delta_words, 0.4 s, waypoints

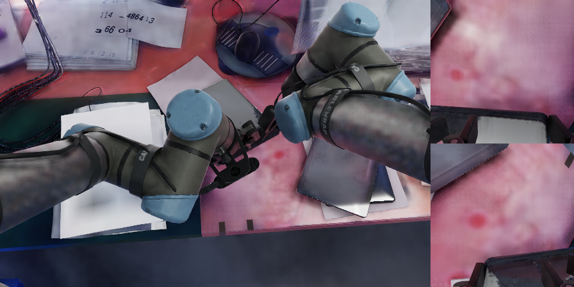R 127 740 420, -36 91 -19, -72 -40 -56, 61. L 39 744 364, 23 94 23, -86 31 -40, 74. Camera 826, 0 89 46, 100 0 0

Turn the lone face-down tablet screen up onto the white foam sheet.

R left 9 up 40 away 11 tipaway 3 tipleft 2 close 1 L left 6 up 41 away 15 tipaway 3 tipleft 1 close 1
